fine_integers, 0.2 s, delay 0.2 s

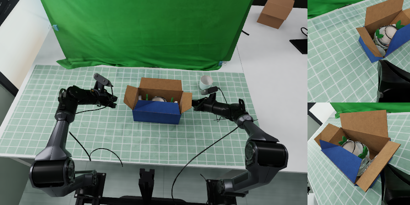R 376 -153 147, 47 70 -54, 56 -71 -42, 0. L 326 213 218, 46 -49 -74, -58 -80 16, 0. Camera -121 29 938, 52 1 -85, 6 -100 3
37591,-15258,14676,-22385,-5106,-9184,0,32613,21256,21777,25313,-7346,8731,0

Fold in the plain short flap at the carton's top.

38608,-9760,17045,-22240,-5166,-9220,0,32614,21256,21778,25322,-7323,8739,0
